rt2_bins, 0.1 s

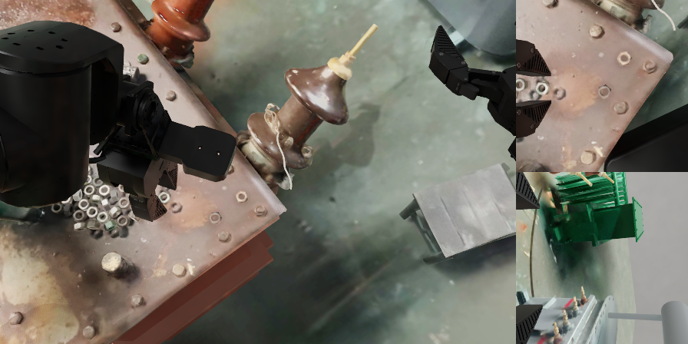R 594 -245 140, 96 12 -26, 13 -99 2, 108. L 436 192 15, 0 0 -100, -91 42 1, 31. Camera 215 80 670, 35 -4 -94, -11 -99 0

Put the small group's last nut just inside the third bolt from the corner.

0 128 128 128 128 128 128 0 128 128 128 128 128 128 187
